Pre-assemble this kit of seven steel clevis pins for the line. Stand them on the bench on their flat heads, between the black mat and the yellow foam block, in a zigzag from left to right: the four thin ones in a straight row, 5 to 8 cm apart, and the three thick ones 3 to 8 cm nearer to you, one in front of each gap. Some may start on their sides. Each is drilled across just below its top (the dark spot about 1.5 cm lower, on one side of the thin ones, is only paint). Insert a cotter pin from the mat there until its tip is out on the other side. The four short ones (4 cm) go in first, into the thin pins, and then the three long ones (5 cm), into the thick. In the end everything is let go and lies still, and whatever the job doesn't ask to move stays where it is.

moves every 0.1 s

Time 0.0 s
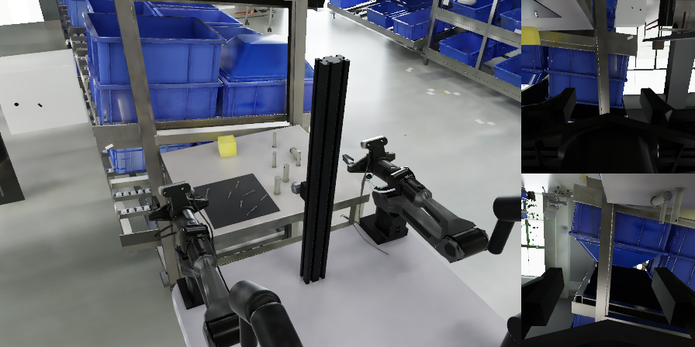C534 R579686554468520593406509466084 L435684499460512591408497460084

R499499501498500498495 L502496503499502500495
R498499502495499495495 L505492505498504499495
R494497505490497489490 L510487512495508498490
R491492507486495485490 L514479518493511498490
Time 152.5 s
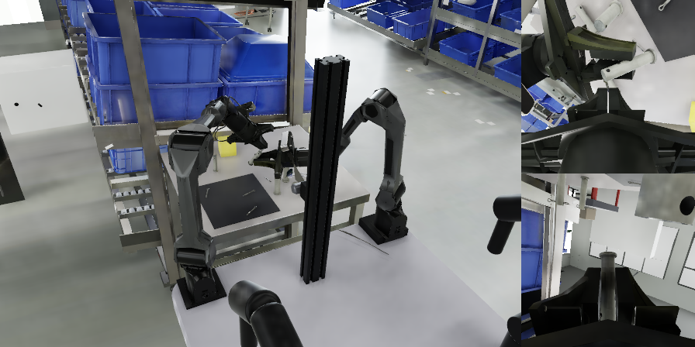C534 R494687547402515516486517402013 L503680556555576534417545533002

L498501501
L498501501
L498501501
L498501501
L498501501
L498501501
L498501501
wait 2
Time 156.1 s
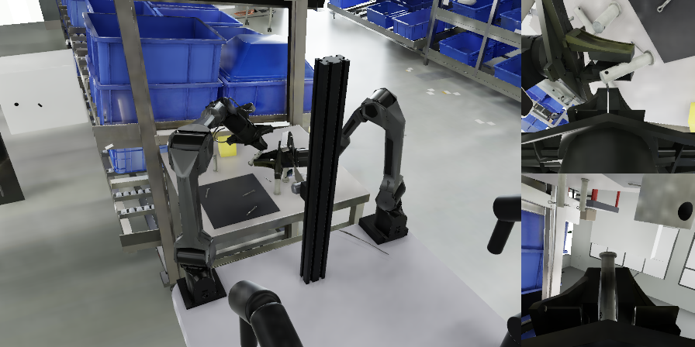C534 R494687547403515516486517402013 L503681556555576534417545533002

L500498500
L500498500
L500498500
L500498500
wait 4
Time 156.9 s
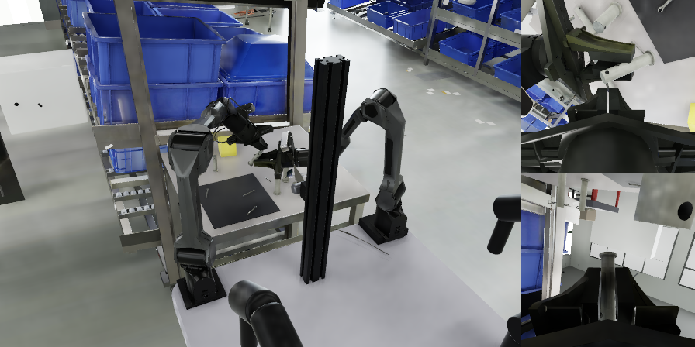C534 R494687547403515516486517402013 L503681556555576534417545532002

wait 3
L498497500
L497496501
L497496501
L498497501
R501502500 L498498501
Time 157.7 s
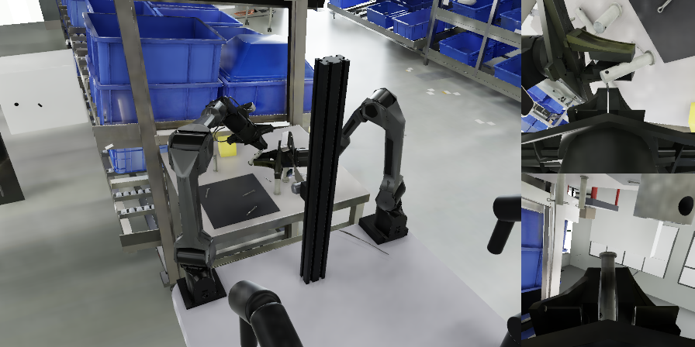C534 R494687547402515516486517402013 L503680555555577533417545533002

R501502501 L497498502
R501502501 L498498502
R501502500 L498498501
R501502501 L498499501
hold
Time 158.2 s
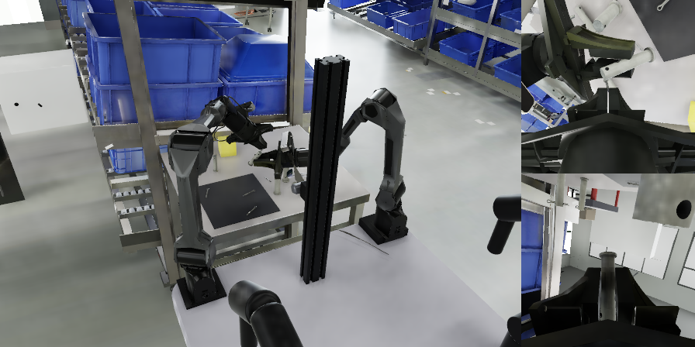C534 R494687547402515516487517402013 L503680556555577534417545533002

hold
hold
R498500494500499499490
R496501487500497499490
R496500487500497500490
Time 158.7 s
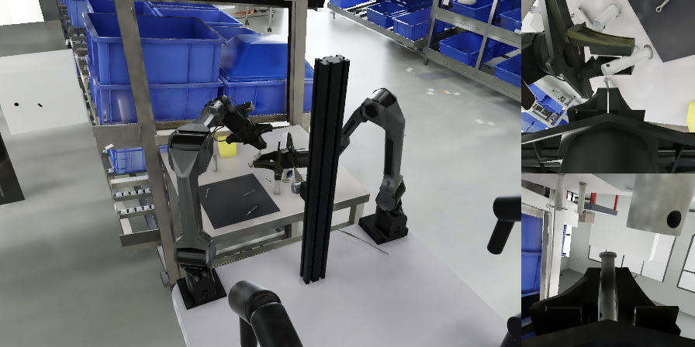C534 R494688546403517515488517402013 L502680556555577534417545532002

R497497490
R498496493
R499496495
R498496495
R498496495
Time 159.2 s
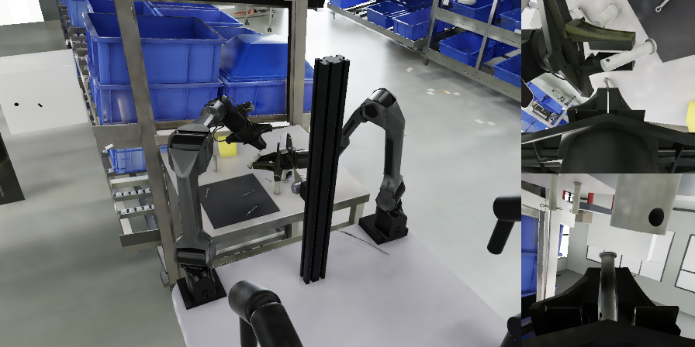C534 R493688544403517514489517402013 L502680556555577534417545532002

R499496496
R499496497
R500497498
R500498499
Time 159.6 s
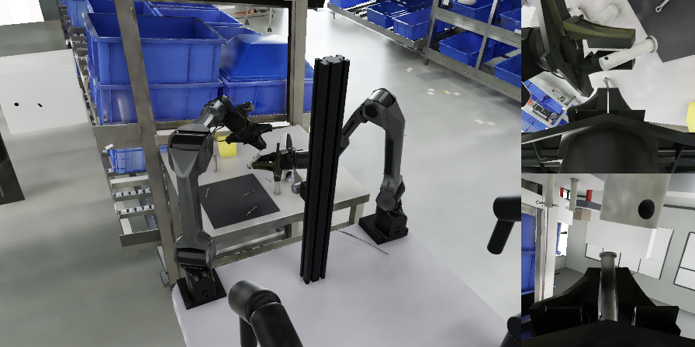C534 R493688543402516514489517402013 L502680556555577534417545532002

hold
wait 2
L501500500
R501499501 L501501499501501499500
R501499503 L501502498
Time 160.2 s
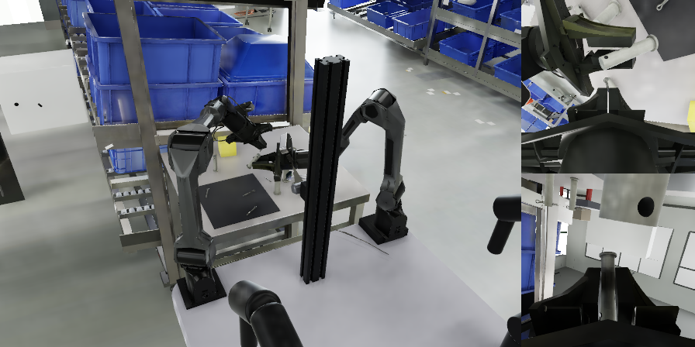C534 R493688543402516514489517402013 L503679556555576534417545533002

R501500504500501500490 L500503497
R501500504 L499505497
R501500504 L499505497499500499500
R501500504 L499504498
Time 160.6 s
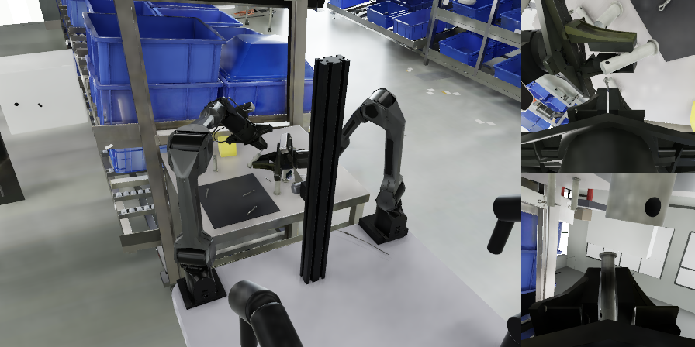C534 R493687544402516514489517402013 L503680555556575534418546534002

R501500503 L498503499
L497503499
L497503499
L498503499
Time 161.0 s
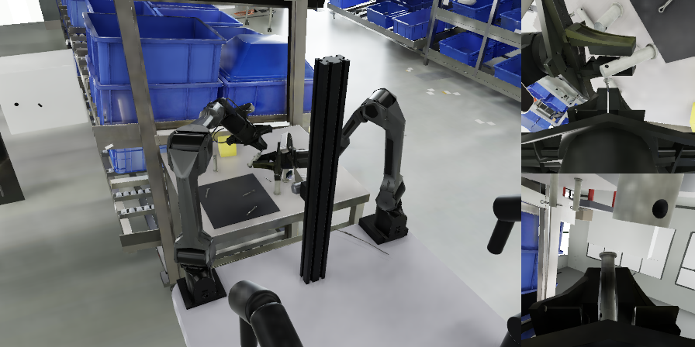C534 R493687545402516515488517402013 L503680555556575534418546534002

L499502499
hold
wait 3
R501499505500502500490
R503500509
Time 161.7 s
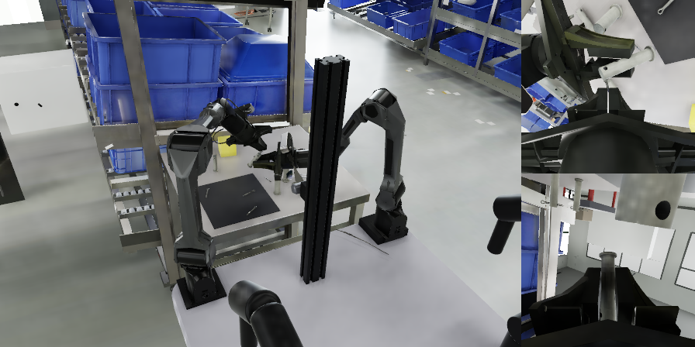C534 R494688545402516515488517402013 L503681555556575534418546533002

R503500508
R501500505
R500500503
R500500503
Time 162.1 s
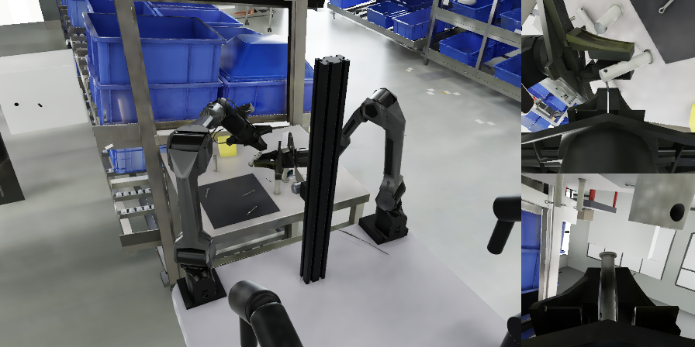C534 R494687546402516515488518402013 L503680555557575534418547533002

R500500503
R500500503
R500500503
R500500503
R500500503
R500500503
R500500503
R500500502
R500500502
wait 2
L501500500
L502499500
L502499500
L502499500
L502500500
L502500500
L502500500
